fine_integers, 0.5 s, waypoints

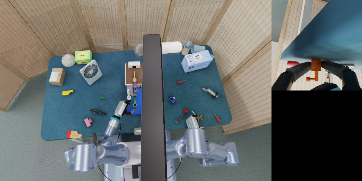R 194 -430 8, 36 -71 -61, 86 50 -9, 13, tips 3 80 129, 5 118 136, -7 87 84, -25 86 81, -44 91 80. L 294 6 130, 3 -97 -24, 97 -2 23, 24, tips -1 70 135, 1 119 143, 11 83 87, 29 84 82, 48 90 80. Camera -38 22 1253, 37 -2 -93, -8 -100 -1
19403,-43022,818,11031,20238,-6523,1258,276,7967,12925,537,11775,13560,-692,8681,8376,-2511,8620,8074,-4428,9098,8022,29448,593,13022,14843,12055,-9040,2442,-120,7043,13520,106,11906,14306,1114,8282,8706,2896,8362,8227,4774,8957,7999

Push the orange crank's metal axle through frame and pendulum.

19807,-40250,4328,11879,21044,-5579,0,276,7967,12925,537,11776,13560,-692,8681,8374,-2510,8620,8068,-4428,9098,8022,29444,585,13036,14845,12059,-9048,0,-63,7009,13521,107,11883,14298,1112,8283,8697,2896,8362,8227,4774,8957,7999
